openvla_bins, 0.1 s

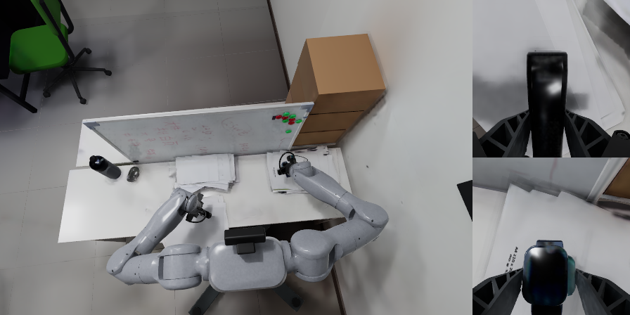R 269 52 1337, -10 -7 99, 96 -26 8, 44. L -181 274 1262, 13 40 91, 40 -86 32, 28. Camera 1357, -1 -34 -94

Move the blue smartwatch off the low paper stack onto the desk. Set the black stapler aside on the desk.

110 128 130 128 127 124 91 148 125 130 128 132 139 43
